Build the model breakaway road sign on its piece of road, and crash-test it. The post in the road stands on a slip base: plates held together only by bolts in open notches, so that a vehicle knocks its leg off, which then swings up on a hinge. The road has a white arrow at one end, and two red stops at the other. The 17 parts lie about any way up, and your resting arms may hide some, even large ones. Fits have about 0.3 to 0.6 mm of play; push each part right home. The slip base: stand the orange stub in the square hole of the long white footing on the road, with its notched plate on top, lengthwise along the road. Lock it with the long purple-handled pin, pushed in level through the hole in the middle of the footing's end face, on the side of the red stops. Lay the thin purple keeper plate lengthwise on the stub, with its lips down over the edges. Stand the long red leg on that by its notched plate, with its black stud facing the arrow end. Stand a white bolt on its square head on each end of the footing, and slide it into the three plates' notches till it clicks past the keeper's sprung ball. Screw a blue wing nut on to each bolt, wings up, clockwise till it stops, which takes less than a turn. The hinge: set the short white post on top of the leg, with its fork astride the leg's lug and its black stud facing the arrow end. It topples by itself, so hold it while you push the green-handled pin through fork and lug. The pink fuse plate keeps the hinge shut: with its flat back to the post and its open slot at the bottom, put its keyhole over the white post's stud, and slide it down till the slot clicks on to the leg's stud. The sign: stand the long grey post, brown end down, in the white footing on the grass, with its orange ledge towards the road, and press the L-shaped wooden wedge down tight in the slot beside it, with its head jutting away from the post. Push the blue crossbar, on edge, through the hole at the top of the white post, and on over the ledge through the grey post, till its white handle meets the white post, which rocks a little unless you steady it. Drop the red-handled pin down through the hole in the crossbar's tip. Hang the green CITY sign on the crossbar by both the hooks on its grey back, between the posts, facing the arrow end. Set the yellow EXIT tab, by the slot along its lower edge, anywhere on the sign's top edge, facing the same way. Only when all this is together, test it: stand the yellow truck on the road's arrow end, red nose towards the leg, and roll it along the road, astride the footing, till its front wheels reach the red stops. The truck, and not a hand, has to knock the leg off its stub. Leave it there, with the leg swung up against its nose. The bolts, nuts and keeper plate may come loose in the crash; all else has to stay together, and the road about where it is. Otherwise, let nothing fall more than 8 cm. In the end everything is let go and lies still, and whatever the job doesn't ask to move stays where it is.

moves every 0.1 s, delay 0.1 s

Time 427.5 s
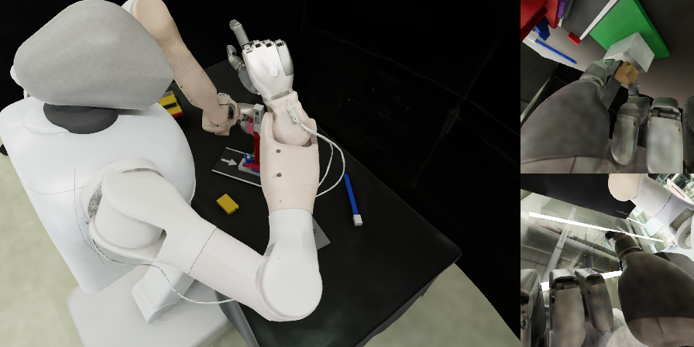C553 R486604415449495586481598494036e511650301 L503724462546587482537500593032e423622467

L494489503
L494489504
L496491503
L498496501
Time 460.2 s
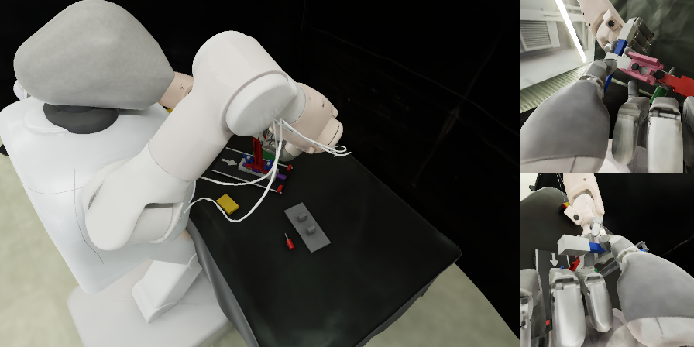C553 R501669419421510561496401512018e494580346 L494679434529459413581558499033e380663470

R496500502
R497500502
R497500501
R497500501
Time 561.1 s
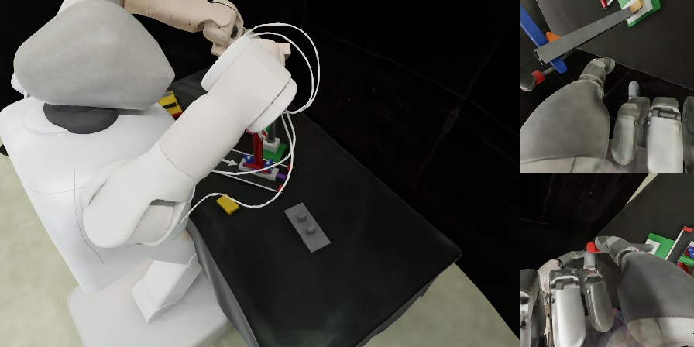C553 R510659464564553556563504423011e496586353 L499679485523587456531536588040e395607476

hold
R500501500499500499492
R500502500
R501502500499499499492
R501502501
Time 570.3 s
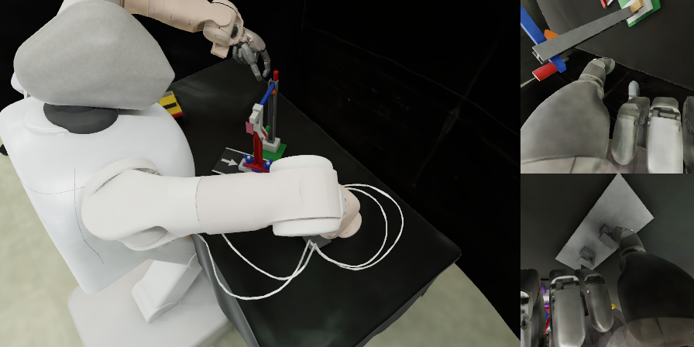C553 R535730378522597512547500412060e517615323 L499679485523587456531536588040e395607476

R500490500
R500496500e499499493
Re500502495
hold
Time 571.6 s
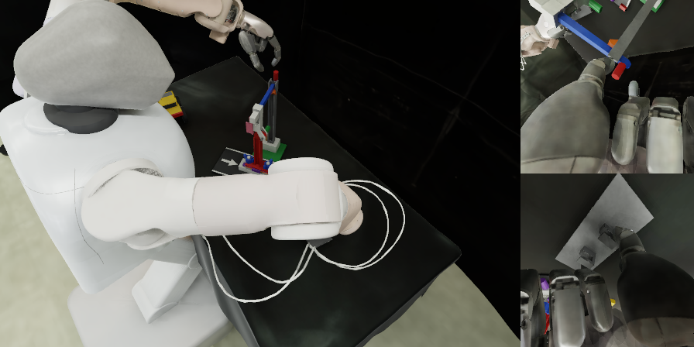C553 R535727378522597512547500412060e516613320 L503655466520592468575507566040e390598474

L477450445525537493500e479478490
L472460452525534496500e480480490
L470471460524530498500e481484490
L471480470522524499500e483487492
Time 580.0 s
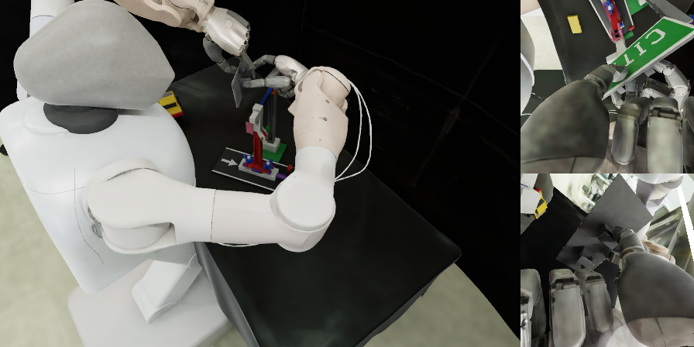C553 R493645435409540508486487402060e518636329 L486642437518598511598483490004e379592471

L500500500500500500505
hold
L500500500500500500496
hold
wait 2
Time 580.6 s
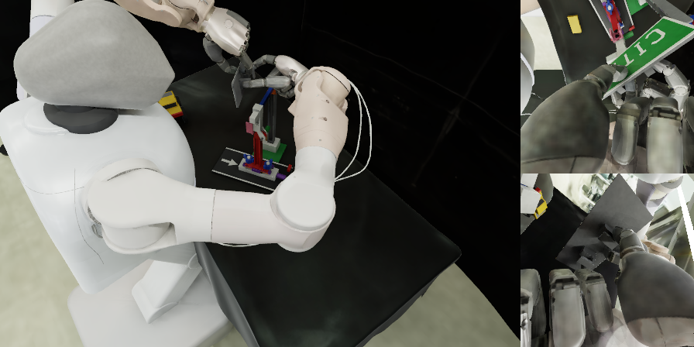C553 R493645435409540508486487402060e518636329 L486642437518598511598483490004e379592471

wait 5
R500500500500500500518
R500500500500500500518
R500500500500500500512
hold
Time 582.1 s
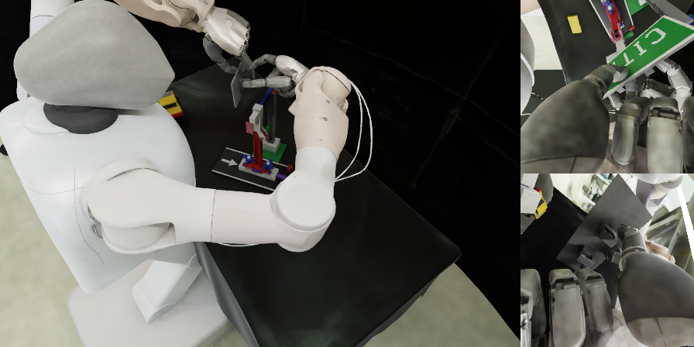C553 R494645435409540508486487402073e518636329 L486642437518598511598483490003e379592471

R506497499
R506497499
R505498500
R504498500
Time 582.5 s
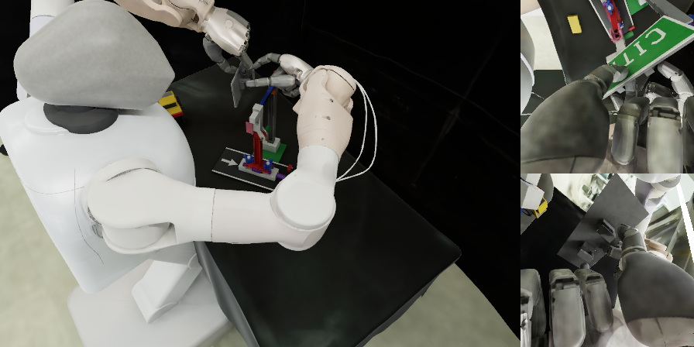C553 R496644435409540508486487402073e518635329 L486642437518598511598483490003e379592471

R504498500
R504498500
R504498500
R504498500
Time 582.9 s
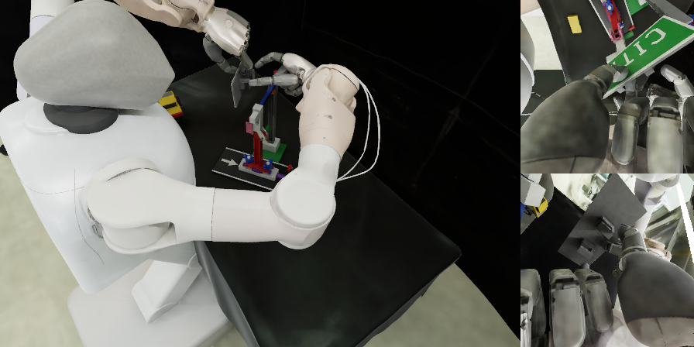C553 R498643435409540508486487402073e518635330 L486642437518598511598483490003e379592471

R503498500
R503498500
R504498500
R504498500
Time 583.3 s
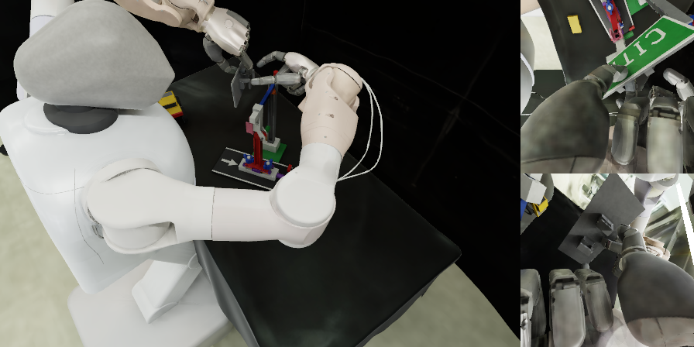C553 R499642435409540508486487402073e518634330 L486642437518598511598483490003e379592471

R503499500e500494501
R503499500e500494501
R504498500
R503498500
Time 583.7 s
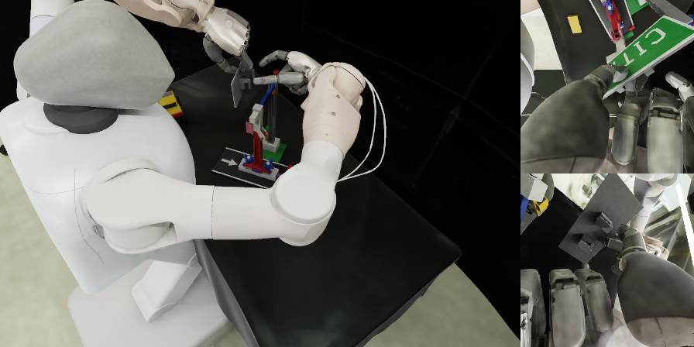C553 R501642435409540508486487402073e518633330 L486642437518598511598483490003e379592471

R503498500
R502499500
hold
hold
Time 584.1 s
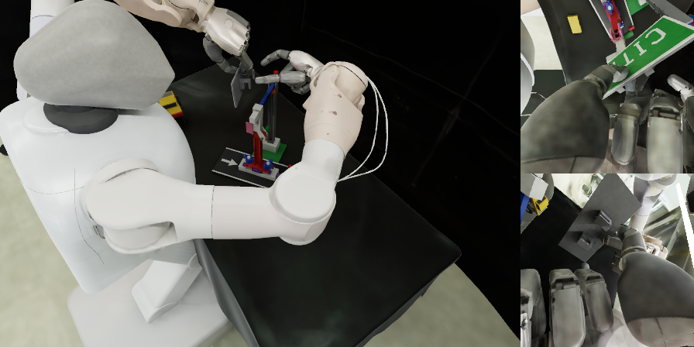C553 R502641434409540508486487402073e518633331 L486642437518598511598483490003e379592471

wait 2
R517500504501504499500e499505503
R548501509503512499500e498514507
R553503508503514501500e498516507
R526503503501507501500e499508503
R504501500
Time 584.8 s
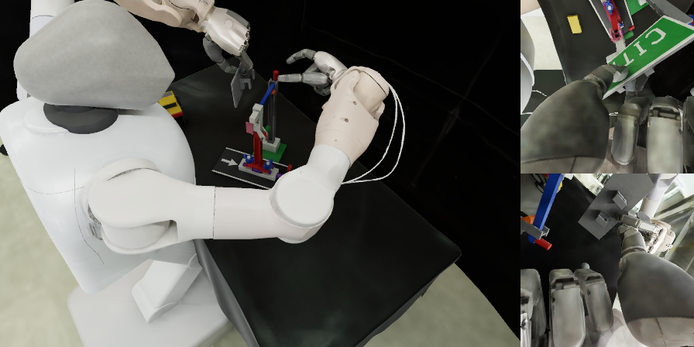C553 R518642437411540522472490405073e517637333 L486642437518598511598483490003e379592471

hold
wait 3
L496501494503504501500e501495497
L488504486509513504500e501485491
L487505486510515504500e501483490
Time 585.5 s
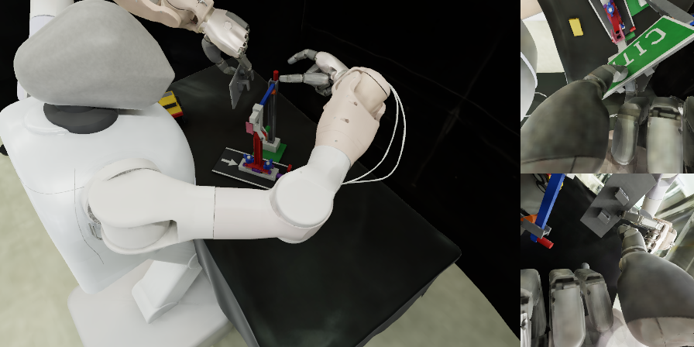C553 R518642437411540522472490405073e517637333 L485642435517597514597485484003e379591470

L494502493505507502500e500492495
L499500498
hold
hold
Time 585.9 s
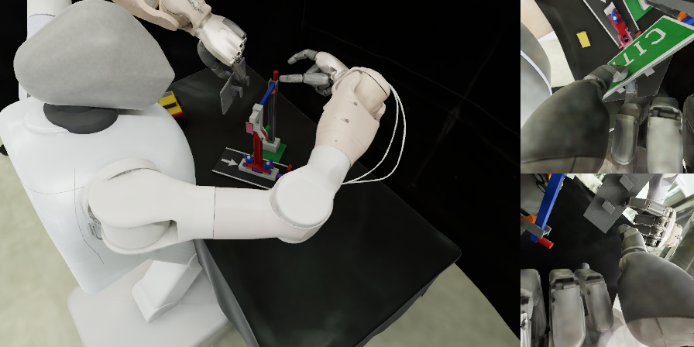C553 R518642437411540522472490405073e517637333 L482643432516597519596489473003e381587468

hold
L511507509e509501501
L534526527501502501500e531504502
L546543538503505502500e547509502
L534541531504505503500e539510501
L513520512502503502500e517505500
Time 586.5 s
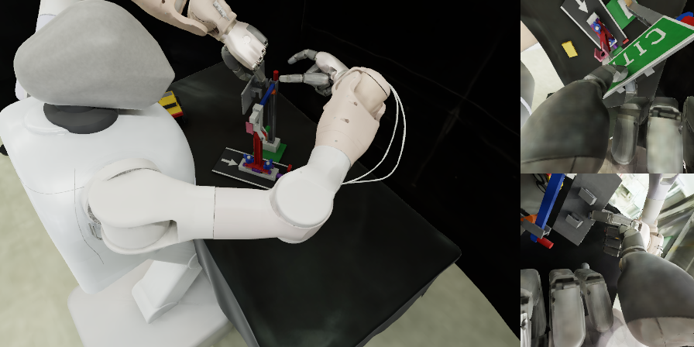C553 R518642437411540522472490405073e517637333 L496655444516596521595491469003e392589469

L502504501
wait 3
L500501499
L500503499
L500503500
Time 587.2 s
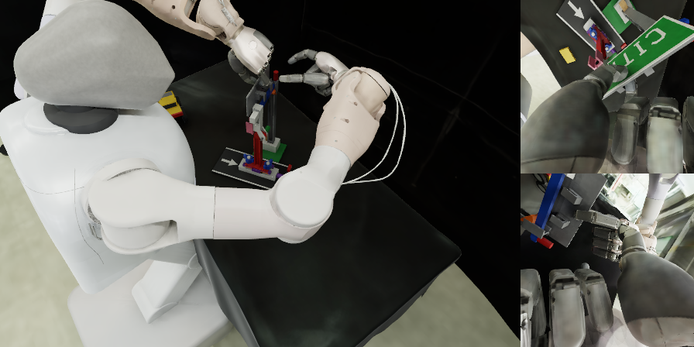C553 R518642437411540522472490405073e517637333 L498658446515596522594493467003e395590469

L500503500
L500504500
L500503500
hold
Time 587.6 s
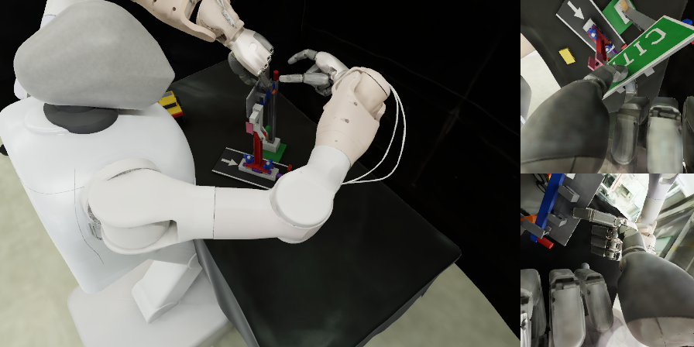C553 R518642437411540522472490405073e517637333 L498659446515596522594493467003e396591469

hold
L500502499
L500503499
L500503500
L500503500
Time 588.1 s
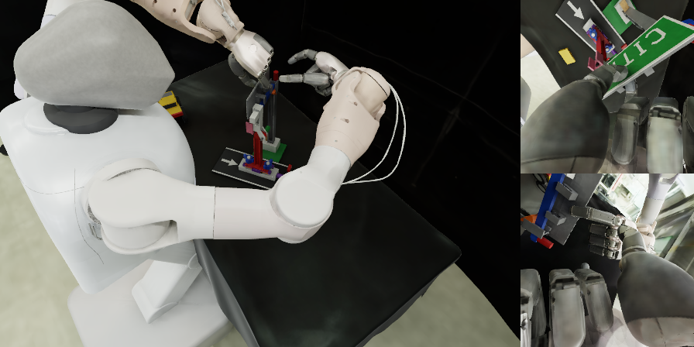C553 R518642437411540522472490405073e517637333 L498660446515596522594493467003e396591469

L500503500
L500503500
L500502500
hold
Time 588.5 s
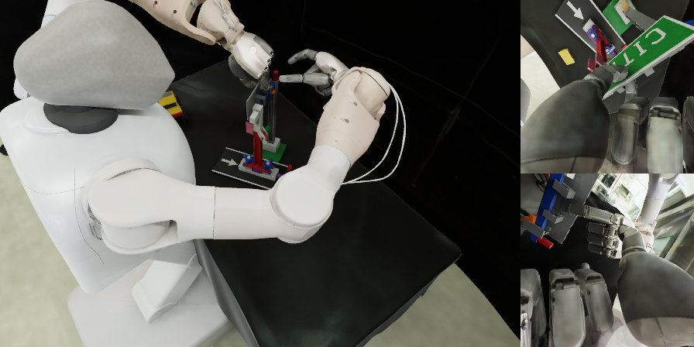C553 R518642437411540522472490405073e517637333 L498661446515596522594493467003e396591469

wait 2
L500501500
L500502500501500501500
hold
L500502500
L500503500
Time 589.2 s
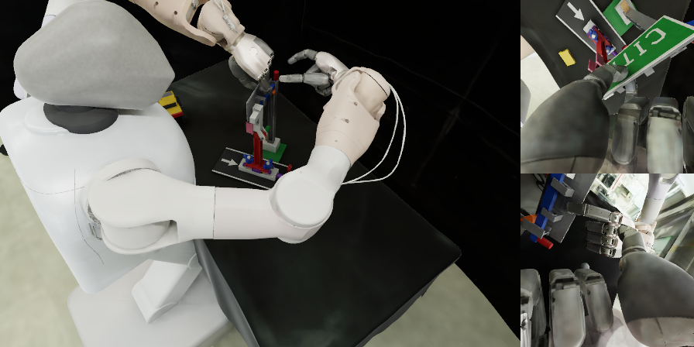C553 R518642437411540522472490405073e517637333 L498662446514596522594493467003e397591469

L500503500
L500503500
L500504500
L500504500
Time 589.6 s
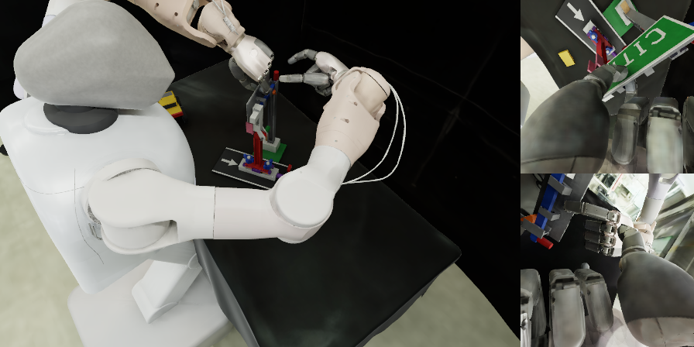C553 R518642437411540522472490405073e517637333 L498663446514596522594494467003e397592469

L500504500
L500503500
L500503500
L500501500
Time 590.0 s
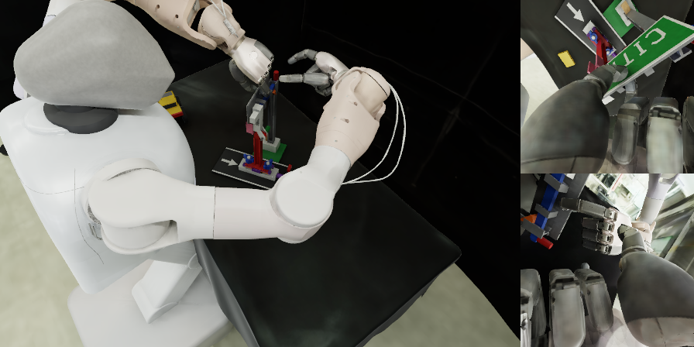C553 R518642437411540522472490405073e517637333 L498665446514596522594494467003e398592469

hold
hold
hold
L499501500500500501524
L499501500500500501524
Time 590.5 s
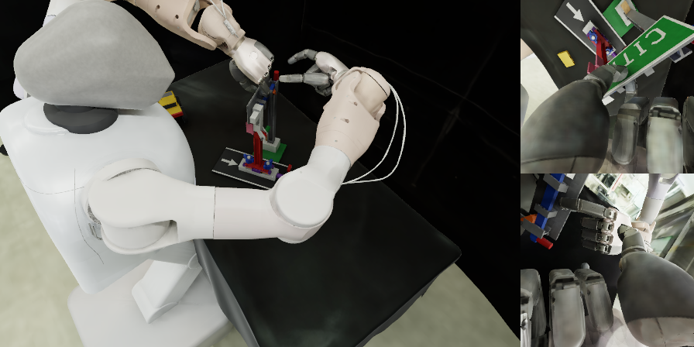C553 R518642437411540522472490405073e517637333 L498665446514596522594494467006e398592469

L500500500500500500515
hold
hold
hold
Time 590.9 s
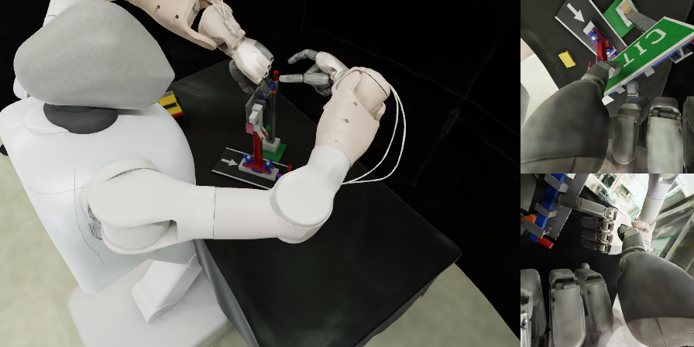C553 R518642437411540522472490405073e517637333 L498665446514596523594494467021e398592469

hold
L500498500
L499496499
L499492498
L498490498
L498488497
L498487497
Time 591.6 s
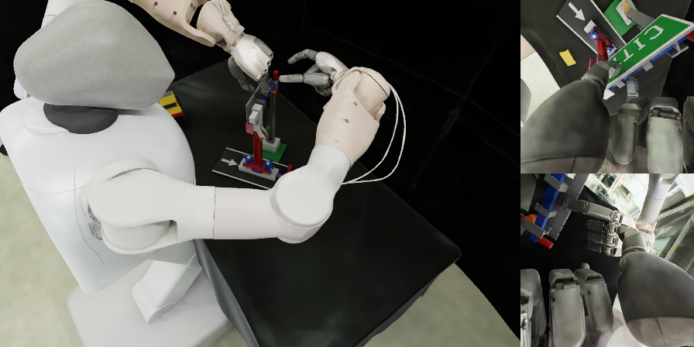C553 R518642437411540522472490405073e517637333 L497661445514596523594494467021e397591469

L498490498
L499496499
hold
hold
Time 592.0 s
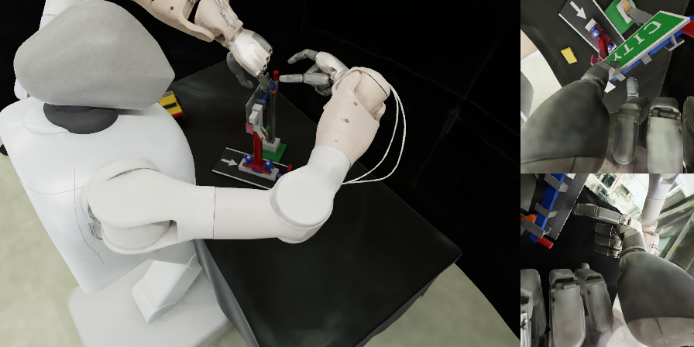C553 R518642437411540522472490405073e517637333 L497658444514596523594494467021e395590468

hold
R501500501e500500501
R502500504501501502500e500499503
R504499508502503504500e500497504
R509499512502505505500e500495506
R513498514502507506500e499494508
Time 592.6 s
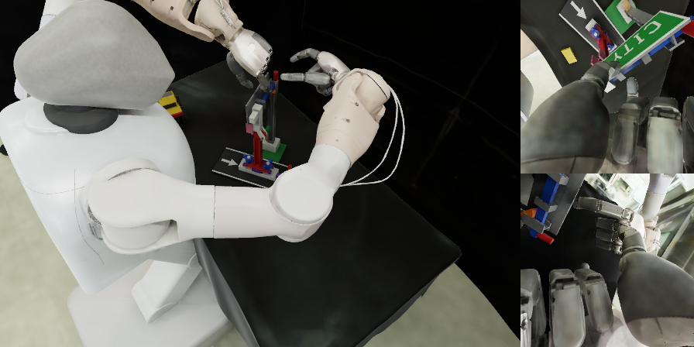C553 R520642440410536526469490406073e517636334 L497658444514596523594494467021e395590468

R517498517503509507500e499493509
R523498519503511506500e499492512
R529496519503513506500e498490513
R536495518504515506500e498489513
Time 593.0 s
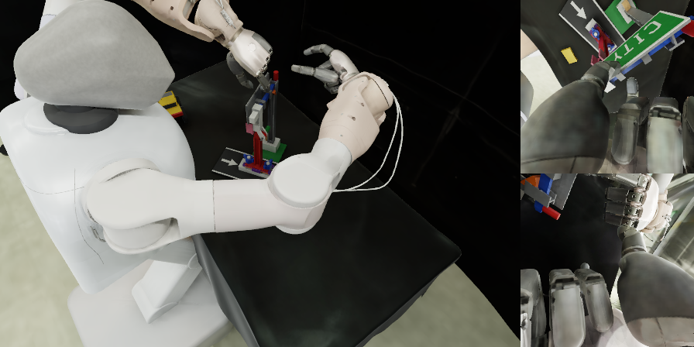C553 R529641447412525541456490411073e517633338 L497658444514596523594494467021e395590468

R542493517505518504500e498488513
R547487514506520502500e497487512
R553483510506521500500e497487513
R557476506507522498500e496486514
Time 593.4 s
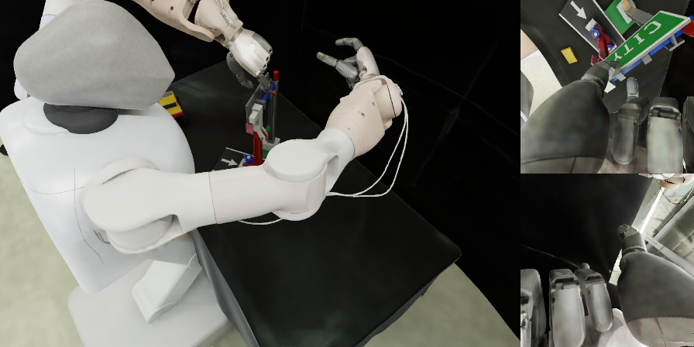C553 R548637453426516566433494426073e516628343 L497658444514596523594494467021e395590468

R559467501508523496500e495485513
R558459495509523493500e495484512
R555451490510523491500e495484511
R550442485511522490500e494484510
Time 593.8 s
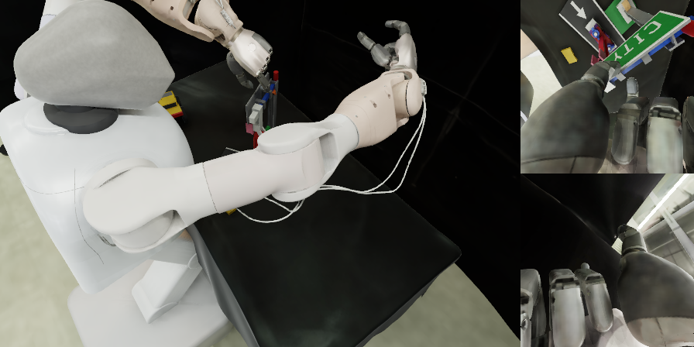C553 R574622452455510589411507454073e514622349 L497658444514596523594494467021e395590468

R543435481512521489500e494485510
R534430479512519488500e494485509
R526428478512517488500e494487509
R517428478512515488500e494487508
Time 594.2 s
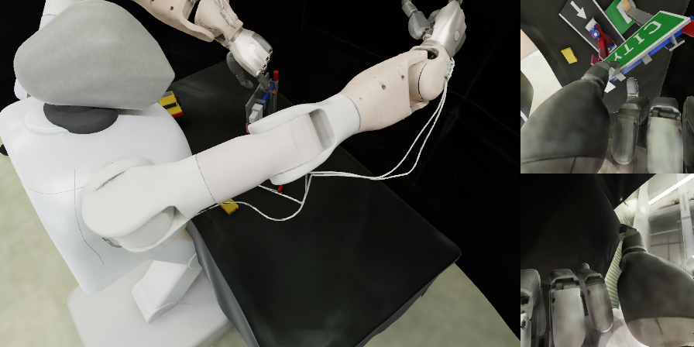C553 R592593444485497599405528487073e511616353 L497658444514596523594494467021e395590468

R508432479512513489500e494486505
R502437480511511490500e495485502
R497446483509509491500e496488502
R495456486507507492500e496491502
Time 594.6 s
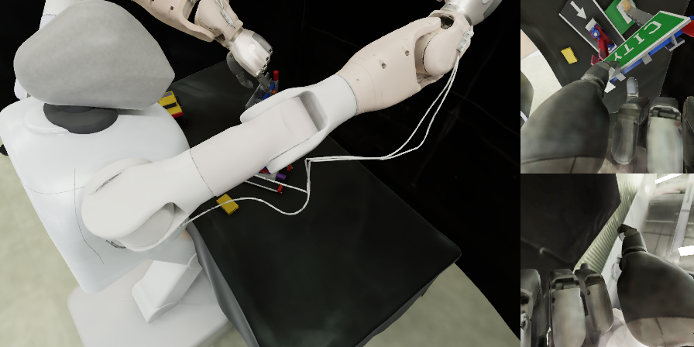C553 R596566434503481598410542511073e509611355 L497658444514596523594494467021e395590468

R495468490505504494500e497497504
R496481495503502496500e498502505
R498494499e499501503
hold
